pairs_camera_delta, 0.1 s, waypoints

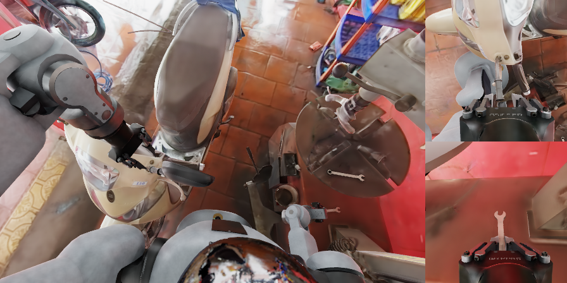R 574 352 1050, 76 15 63, 6 95 -29, 11. L -164 50 533, 18 47 86, 50 -80 33, 37. Camera 962, 0 -36 -93

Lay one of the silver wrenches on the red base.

R: position x=+12 y=+0 z=+28 rotation rx=-0.1 ry=+0.9 rz=-1.6 grip=-11 | L: position x=+0 y=+0 z=+0 rotation rx=-0.4 ry=-0.2 rz=-0.2 grip=+1
